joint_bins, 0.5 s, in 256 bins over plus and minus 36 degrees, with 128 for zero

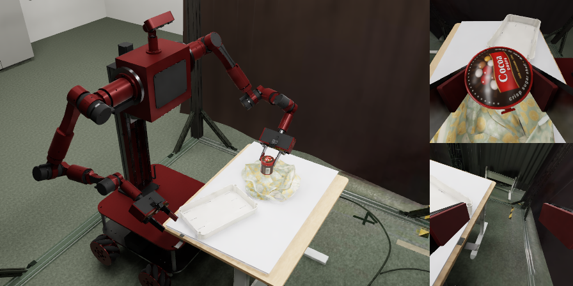R joints 71 -68 -83 -117 16 30 -10, 389 -426 124, 93 0 -37, 11 -95 28, 92. L joints -124 -77 130 -85 -71 72 53, 546 136 155, -1 -77 -64, -100 0 1, 64. Camera 1205 -1304 1327, -46 69 -56, 83 56 0

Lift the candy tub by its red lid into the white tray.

128 128 128 128 128 128 128 254 126 128 128 124 127 130 123 65
